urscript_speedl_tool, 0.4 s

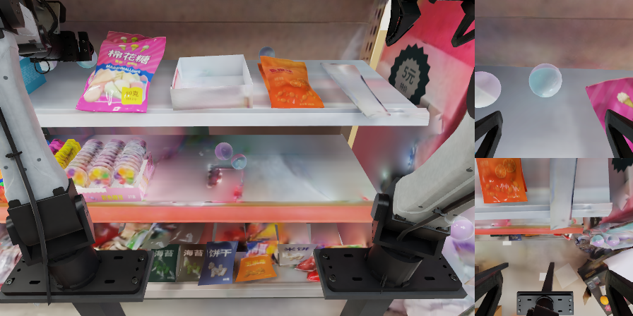R 279 103 443, -2 88 48, 100 2 0, 98. L -438 218 769, -6 34 94, 100 -1 7, 98. Camera 598, 0 60 80, 100 -1 0

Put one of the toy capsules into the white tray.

speedl(in_tool([0.000, 0.000, 0.000, 0.00, 0.00, 0.00]), a=5) # right
rq_move(0) # right
speedl(in_tool([0.001, 0.001, 0.000, 0.00, 0.01, 0.00]), a=5) # left
rq_move(0) # left
